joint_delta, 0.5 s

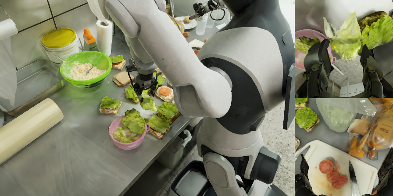R joints -76 -46 124 -107 -22 -26 79, 460 -446 252, 78 32 -53, 37 -93 -1, 121. L joints 117 75 -120 -124 -69 19 -32, 294 138 149, 0 1 -100, -42 -91 -1, 49. Camera -176 673 872, 46 -53 -72, -76 -65 -1

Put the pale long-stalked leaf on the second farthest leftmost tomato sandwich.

L546568430570553457455496
